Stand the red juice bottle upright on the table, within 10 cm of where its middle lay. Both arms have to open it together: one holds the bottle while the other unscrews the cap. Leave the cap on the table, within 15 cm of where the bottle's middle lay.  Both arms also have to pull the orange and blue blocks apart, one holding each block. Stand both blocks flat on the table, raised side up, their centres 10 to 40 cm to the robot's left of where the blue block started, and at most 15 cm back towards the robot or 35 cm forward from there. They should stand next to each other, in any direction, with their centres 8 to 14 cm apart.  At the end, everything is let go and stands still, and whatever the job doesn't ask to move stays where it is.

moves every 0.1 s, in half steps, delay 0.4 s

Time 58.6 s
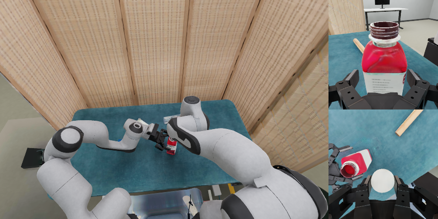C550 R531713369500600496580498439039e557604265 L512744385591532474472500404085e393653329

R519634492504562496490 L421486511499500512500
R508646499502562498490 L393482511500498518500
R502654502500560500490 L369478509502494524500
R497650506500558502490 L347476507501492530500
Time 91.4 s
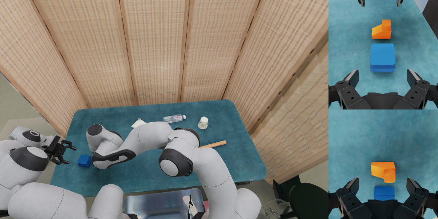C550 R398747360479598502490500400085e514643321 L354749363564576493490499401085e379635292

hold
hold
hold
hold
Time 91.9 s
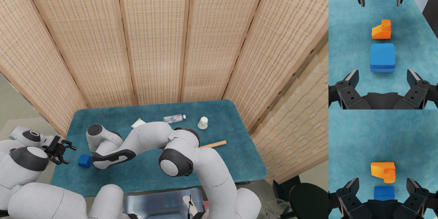C550 R398747360479598501490499400085e514643321 L354749363564576493490500401085e379635292

done
